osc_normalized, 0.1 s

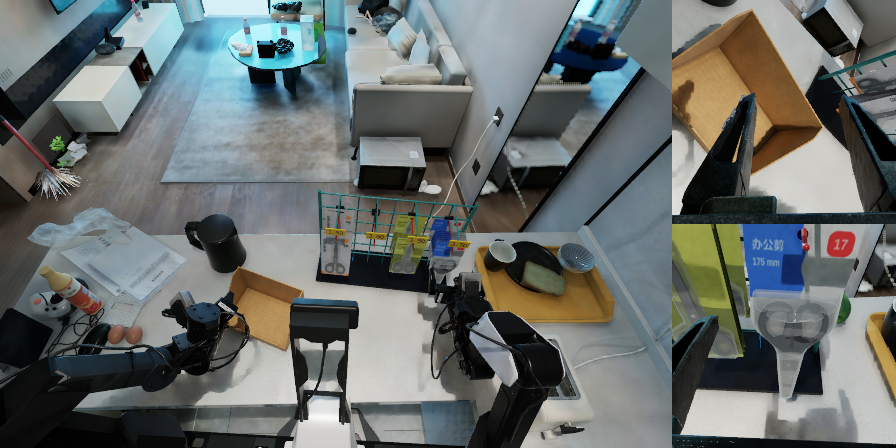R 410 -314 279, 98 -5 -20, -6 -100 0, 101. L 291 263 300, 86 7 -50, 41 -68 61, 47. Camera -43 -19 1051, 62 2 -79, 6 -100 1

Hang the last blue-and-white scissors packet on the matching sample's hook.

[-0.005, 0.002, -0.001, 0.000, 0.000, 0.000, -0.99, 0.000, 0.000, 0.000, 0.000, 0.000, 0.000, 0.04]
